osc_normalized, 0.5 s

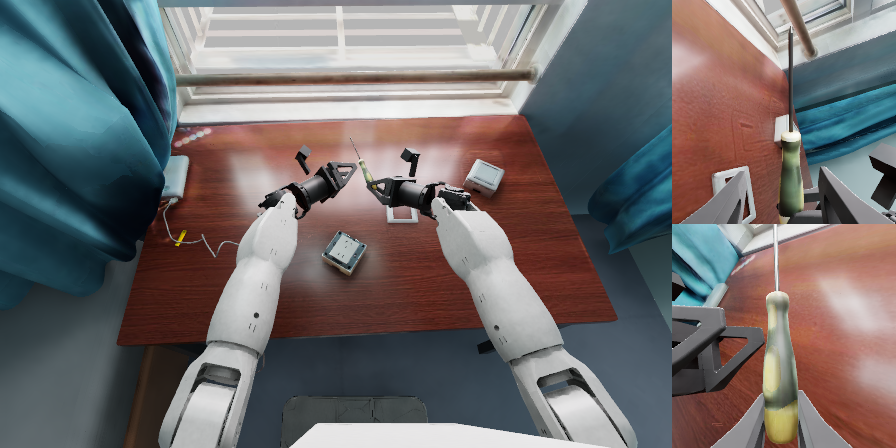R 649 -31 129, 53 75 -39, 47 -64 -61, 19. L 679 30 147, 62 -77 -17, -21 -36 91, 43. Base. Head 0 61. Camera 158 61 824, 48 0 -88, 0 -100 0

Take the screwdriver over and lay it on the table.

[0.000, 0.000, 0.000, 0.000, 0.000, 0.000, 0.87, 0.080, -0.188, 0.008, -0.023, -0.012, -0.028, 0.01, 0.000, 0.000, 0.000, 0.000, 0.000]
